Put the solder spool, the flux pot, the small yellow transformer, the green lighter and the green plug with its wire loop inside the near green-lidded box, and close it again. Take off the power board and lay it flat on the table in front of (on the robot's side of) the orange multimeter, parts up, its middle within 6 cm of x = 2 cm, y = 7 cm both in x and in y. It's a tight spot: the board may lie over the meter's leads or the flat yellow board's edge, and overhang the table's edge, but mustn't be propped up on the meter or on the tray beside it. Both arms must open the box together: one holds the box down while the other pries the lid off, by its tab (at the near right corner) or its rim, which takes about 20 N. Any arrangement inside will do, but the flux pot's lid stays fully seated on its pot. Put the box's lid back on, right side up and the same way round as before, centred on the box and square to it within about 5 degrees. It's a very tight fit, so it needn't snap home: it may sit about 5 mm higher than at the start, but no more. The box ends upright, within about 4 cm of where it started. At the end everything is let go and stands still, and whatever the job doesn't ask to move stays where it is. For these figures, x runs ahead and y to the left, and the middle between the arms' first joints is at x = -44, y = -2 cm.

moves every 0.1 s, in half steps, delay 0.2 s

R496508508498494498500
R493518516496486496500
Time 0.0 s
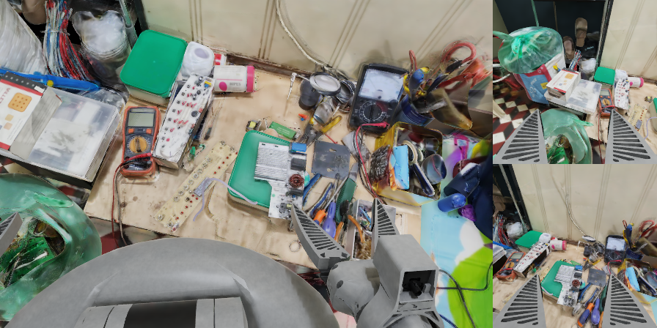C569 R539630282496560580600500505119e534577134 L407631277494561579600499508119e416574125

R493522520494482494500
R489520521494482494500
R491512518496486496500
R493514518498486496500
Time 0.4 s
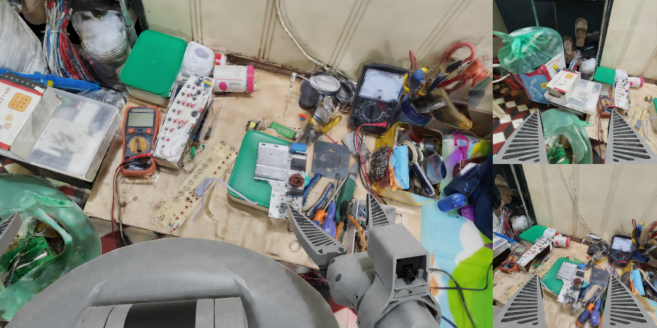C569 R538634284491563577599498514119e539581138 L407631277494561579600499508119e416574125

R493518520496484496500
R491520522494484496500
R491518524494484496500
R495514518496486496500
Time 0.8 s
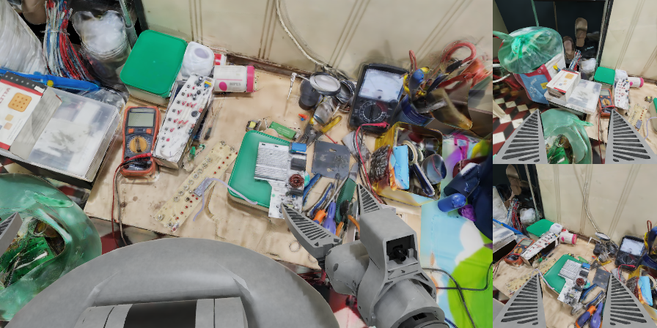C569 R536637287485566574597495524119e547586144 L407631277494561579600499508119e416574125

R497514518498486496500
R493518520496484496500
R491516524496484494500
R493518524496484494500
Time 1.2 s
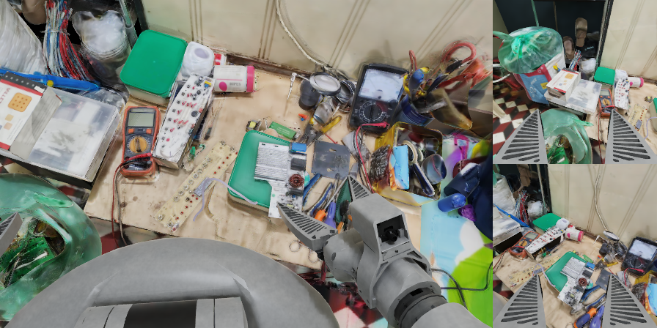C569 R535641290480568570594494533119e553588150 L407631277494561579600499508119e416574125

R491516516496486496500
R493514518496486496500
R487516519494484496500
R489520521494482494500
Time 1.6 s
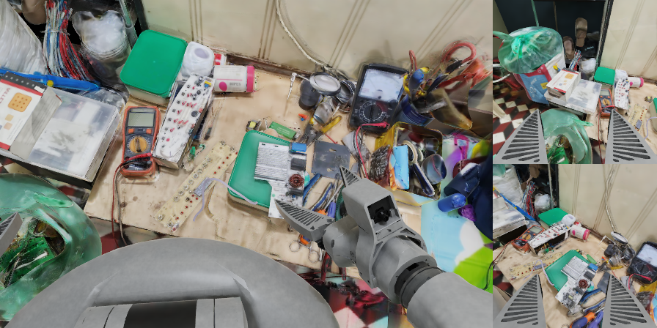C569 R534645294475571566590492544119e562590159 L407631277494561579600499508119e416574125

R491520522496482494500
R493514518498486496500
R491512518496486496500
R489514519496484496500
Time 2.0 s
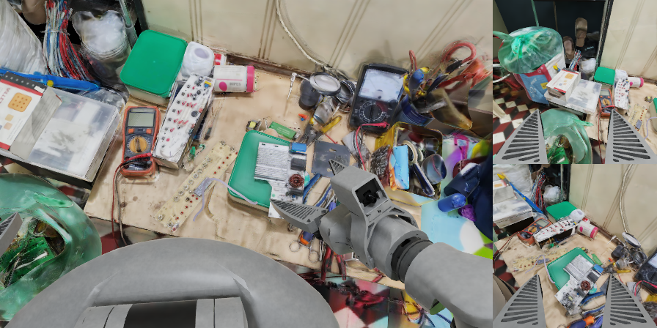C569 R532649297470575560584490554119e569591168 L407631277494561579600499508119e416574125

R493516524496484496500
R491516524496482496500
R493510522496486496500
R495510522498486496500
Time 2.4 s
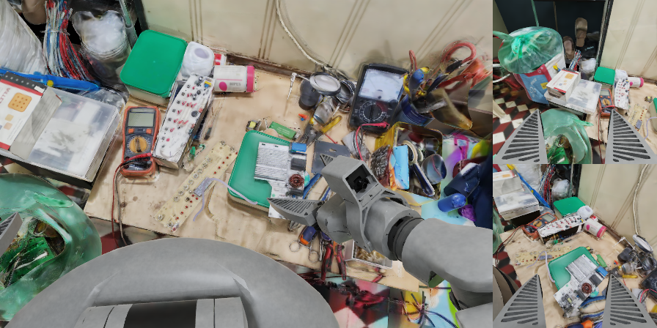C569 R530653300466578553577490563119e574590176 L407631277494561579600499508119e416574125

R491514522496484496500
R491516524496484494500
R494514530498484494500
R499508524498486496500
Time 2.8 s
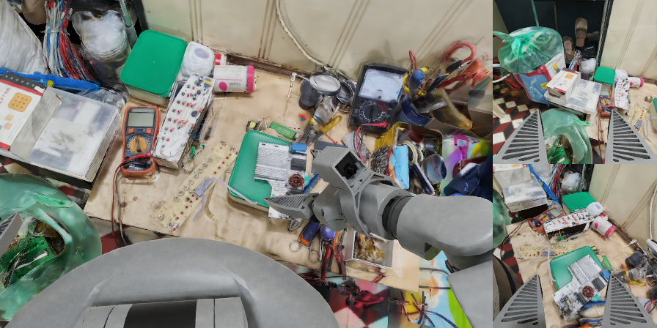C569 R528657302463580547570491571119e578589185 L407631277494561579600499508119e416574125

R499508524498486496500
R495514526498484494500
R494514530496484494500
R496512532496484494500
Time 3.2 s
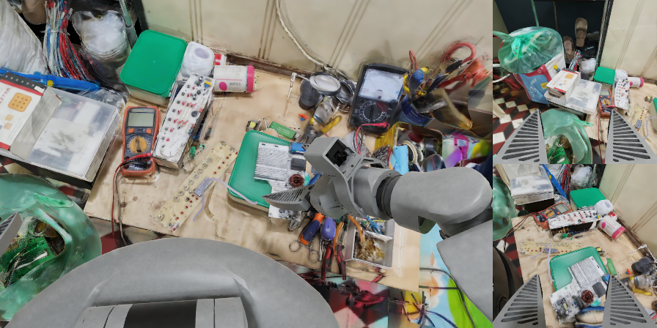C569 R527661305461583540562491578119e580587194 L407631277494561579600499508119e416574125

R500504528500488496500
R498504528500486496500
R493514522496484496500
R494512532498484494500
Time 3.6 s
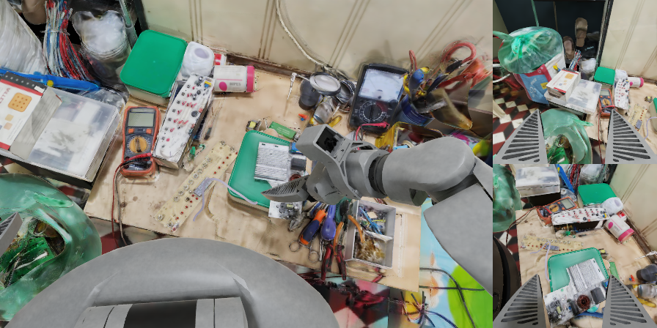C569 R526664309460585533553492584119e581586203 L407631277494561579600499508119e416574125

R496510534498484494500
R494506528498486496500
R494504528500488498500
R491508524498488496500
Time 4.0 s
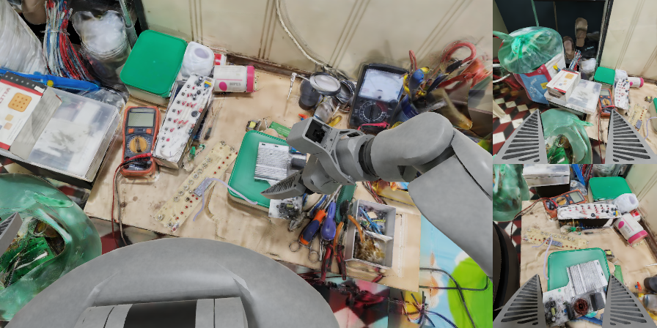C569 R525669312460588526543493590119e579585212 L407631277494561579600499508119e416574125

R491510522498486496500
R491504526498488498500
R493506522498490498500
R493506520498490498500
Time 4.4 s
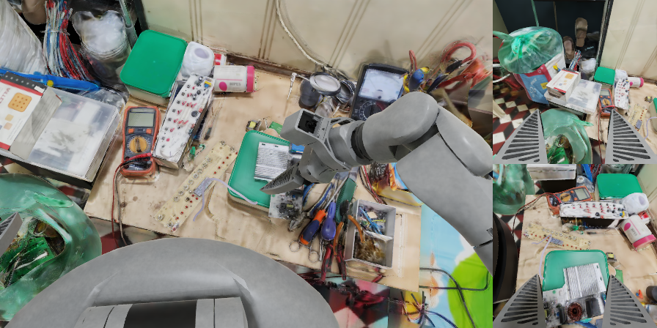C569 R524672315460589520535494594119e576584219 L407631277494561579600499508119e416574125

R493504516500492498500
R493502516500492498500
R493504510498492498500e497488526
R493504512500492498500e499486526
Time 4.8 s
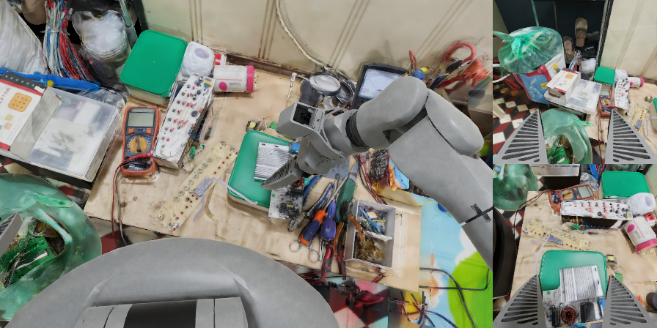C569 R523673318461590516529495596119e574583225 L407631277494561579600499508119e416574125

R499498518502494498500
R497500516500494498500
R493502510498494500500
R493502512500494500500
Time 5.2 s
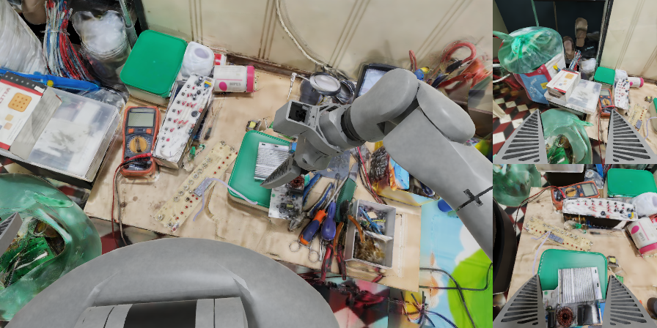C569 R523675319461591514524496597119e573582229 L407631277494561579600499508119e416574125

R495504510500494498500
R494504508498494498500
R494504508498494498500e497486522
R493502510500494498500e499486522
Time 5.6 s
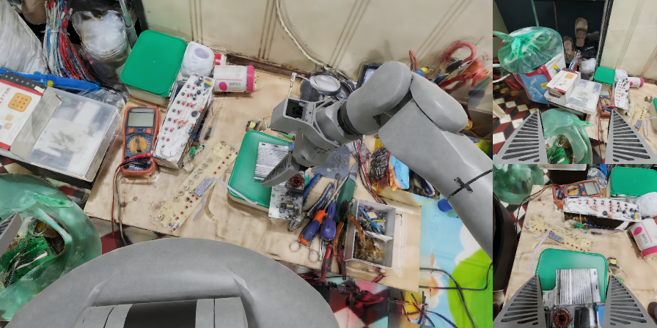C569 R522676320462592511521497598119e570581232 L407631277494561579600499508119e416574125

R501496520502494500500
R499500516500494500500
R494502508
R494500506
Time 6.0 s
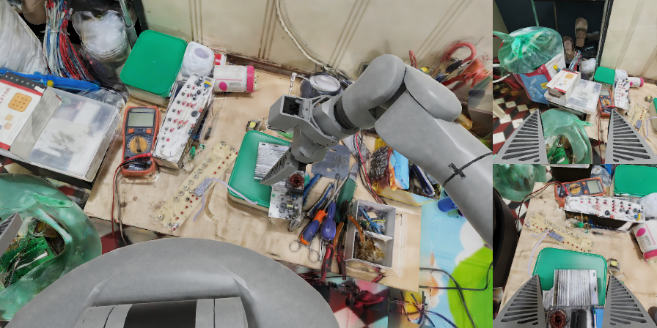C569 R522677321462592508517498599119e569579236 L407631277494561579600499508119e416574125

hold
hold
hold
R498502500
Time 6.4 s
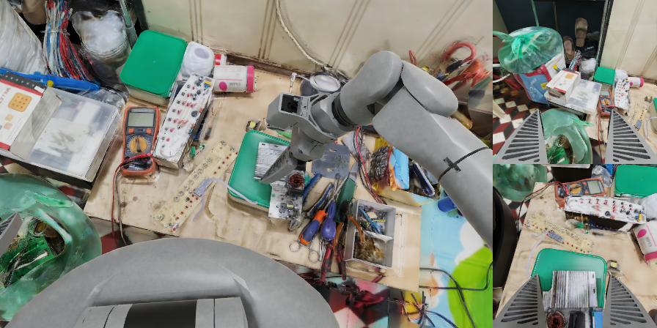C569 R521678322462592508516498599119e567579237 L407631277494561579600499508119e416574125

R500506500
R500508500
R500510502
R500510504
R500510504
R500508504e504494506
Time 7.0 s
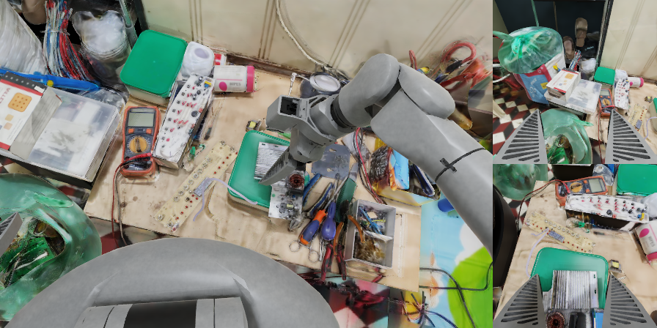C569 R521679322462592507516498599119e567579238 L407631277494561579600499508119e416574125

R500508502e506492506
R504502508
R502506506
R500508504
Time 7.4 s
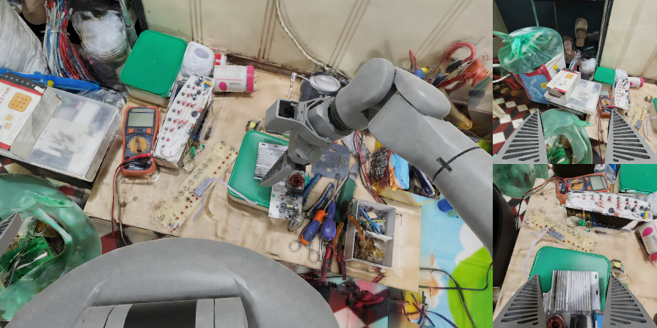C569 R521681322462592507515498599119e566579238 L407631277494561579600499508119e416574125

R498508504
R498508504
R498508502
R498508502
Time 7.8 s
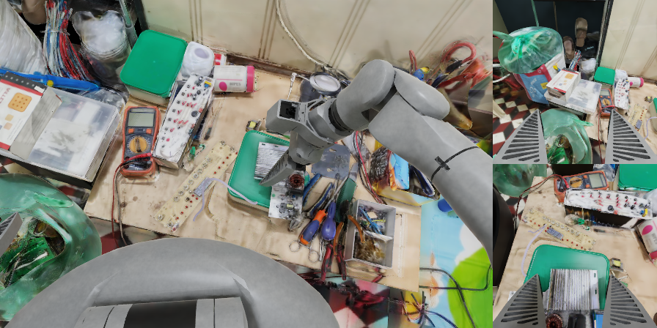C569 R522683322462592507516498599119e566579239 L407631277494561579600499508119e416574125

R498508502
R500508504
R500510504
R500510504
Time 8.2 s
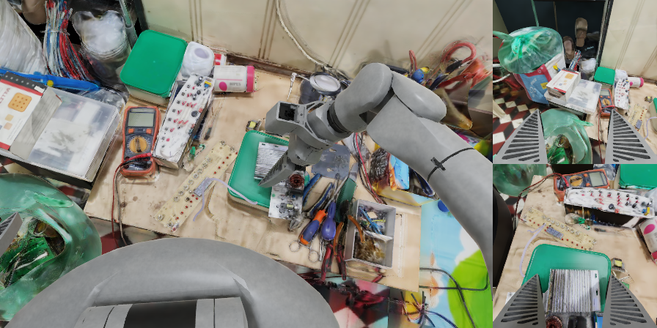C569 R521685322462592507516498599119e564579239 L407631277494561579600499508119e416574125

R500508502e502496502
R500508502e502496502
R502504508
R500506506
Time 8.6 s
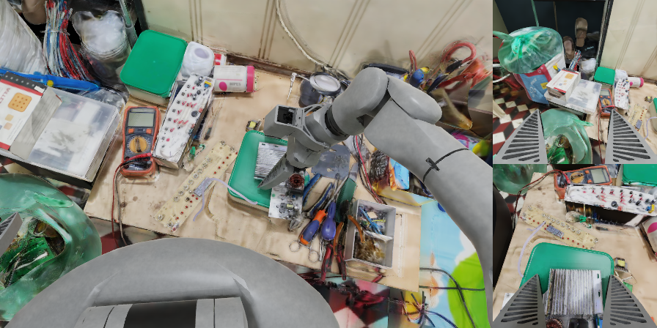C569 R521687322462592507515499599119e563579240 L407631277494561579600499508119e416574125

R498508504
R498508504500502500500
R498508502
R498508502
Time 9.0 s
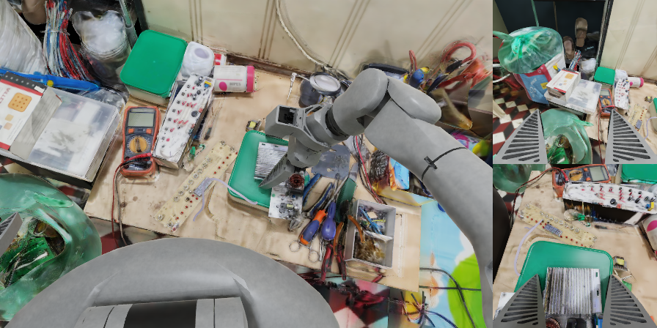C569 R522688323462592507516498599119e562579241 L407631277494561579600499508119e416574125

R500500500
R500500500
hold
R502504498
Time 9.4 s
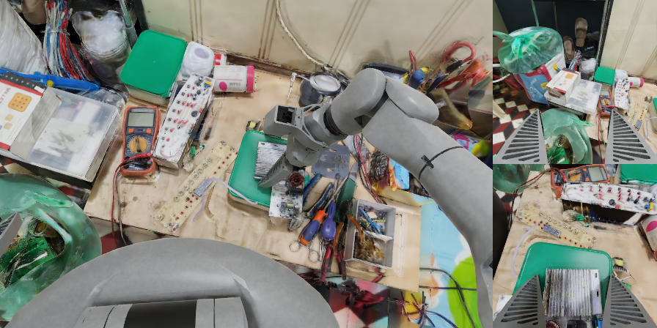C569 R521689323462592508516498599119e561579241 L407631277494561579600499508119e416574125

R500498500500500500491
R500492500500500500491
R502494498500500500460
R504498498500502500460
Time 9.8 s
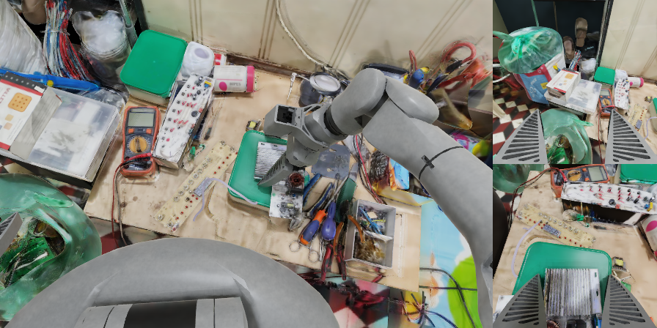C569 R521688323462592508516498599112e561579241 L407631277494561579600499508119e416574125

R502502498498502500460
R502502500498502500460
R502500500500500500460
R502500498500500500460
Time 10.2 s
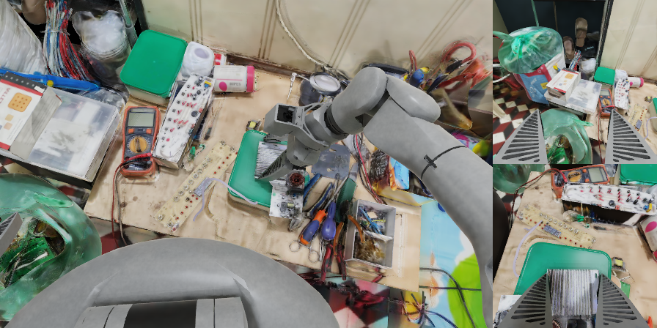C569 R521688323463592508516498599088e562579241 L407631277494561579600499508119e416574125

R502488498
R500474500
R500466500
R500466500
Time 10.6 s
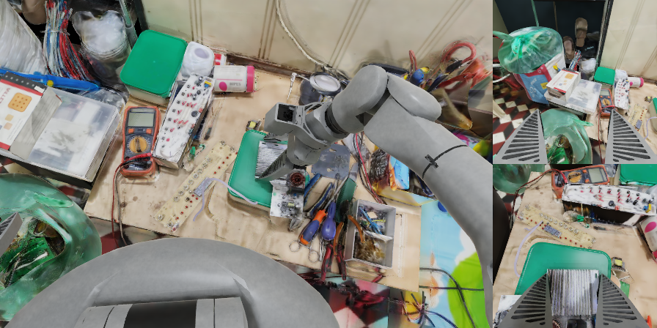C569 R521686323463593508516498599088e563578241 L407631277494561579600499508119e416574125

R502480498
R502492500
hold
hold
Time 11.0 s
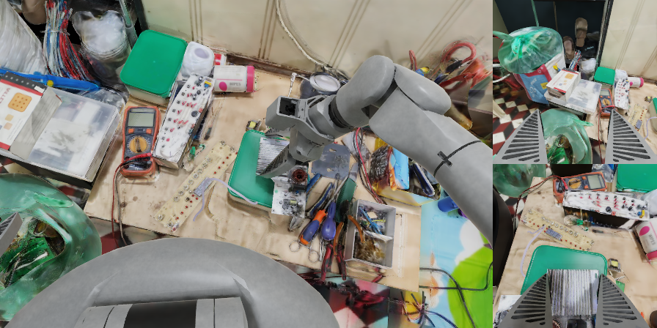C569 R522682323463593508516498599088e567577240 L407631277494561579600499508119e416574125

R496498500
R496498500
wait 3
R488500499500510500490
R476500499500518500490
R472502496500522500490
R480502495500518500490
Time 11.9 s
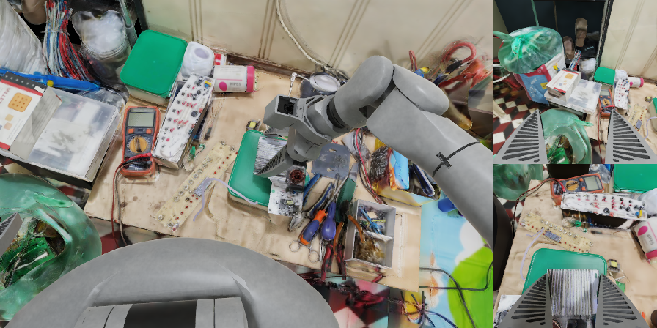C569 R520681323463592509520498598088e567578239 L407631277494561579600499508119e416574125

R480502495500518500490
R476502497500520498490
R470504494500522498490
R472502494500518500490
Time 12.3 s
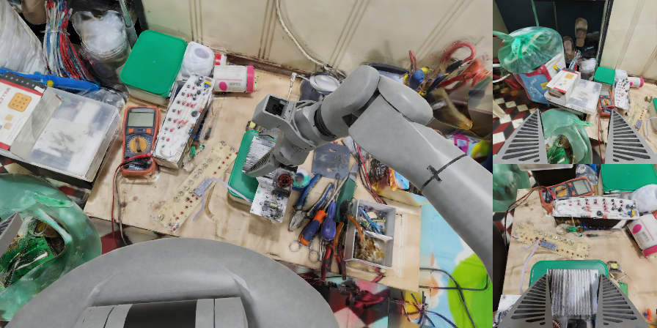C569 R515681323464592515534498594088e567580236 L407631277494561579600499508119e416574125

R474504493500516500490
R474502497500520500490
R468502494500522500490
R472504492500516500490
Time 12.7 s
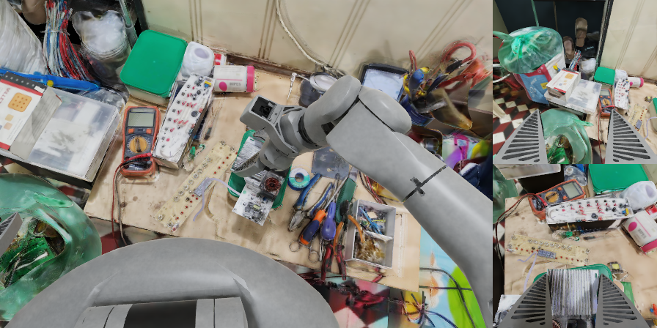C569 R510681323467592520547498588088e565583233 L407631277494561579600499508119e416574125

R470504490500516500490
R472502496500520500490
R466502492500522500490
R470504492500518500490
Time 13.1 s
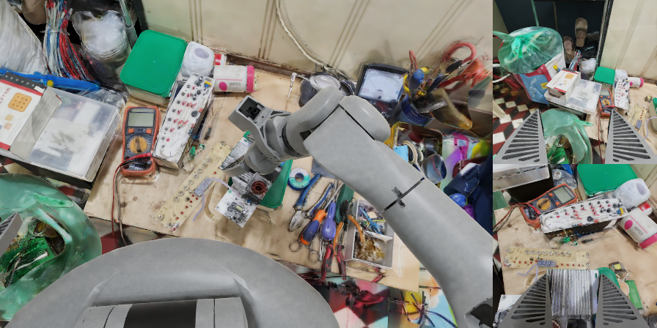C569 R505681323470592524559498581088e560587231 L407631277494561579600499508119e416574125

R467504490498516500490
R468502492500518500490
R464502492500520502490
R467506488498518502490
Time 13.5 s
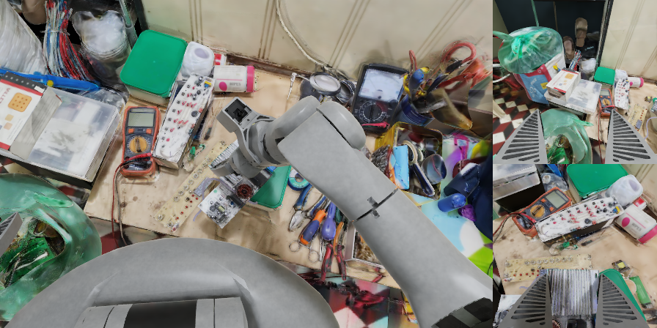C569 R500681322474593527568498573088e554590229 L407631277494561579600499508119e416574125

R465504490498516500490
R466502492500518500490
R466504492502520500490
R467504490500518500490
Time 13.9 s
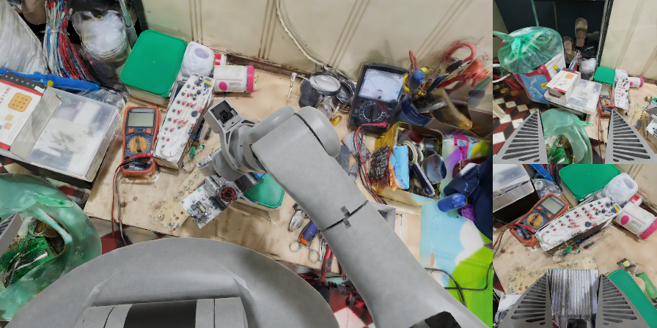C569 R494681321477592530577498563088e544593226 L407631277494561579600499508119e416574125

R463504488500518500490
R466504492500518500490
R465506488500518500490
R467504490500518500490
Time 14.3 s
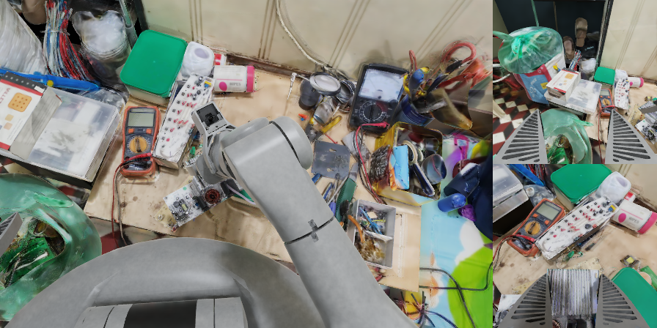C569 R488681321482592534586498550088e531595221 L407631277494561579600499508119e416574125

R474502491500512500490
R474502491500512500490
R478504493500516498490
R467504488500516500490e453488485
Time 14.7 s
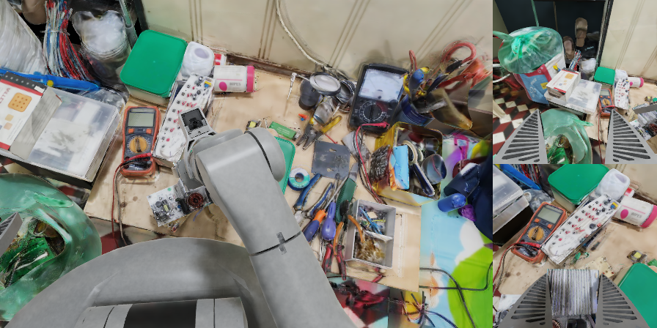C569 R482682319486592536591498541088e520594217 L407631277494561579600499508119e416574125

R465502490500516502490e457488488
R474502497500514500490
R470502494500514500490
R470502496502514500490
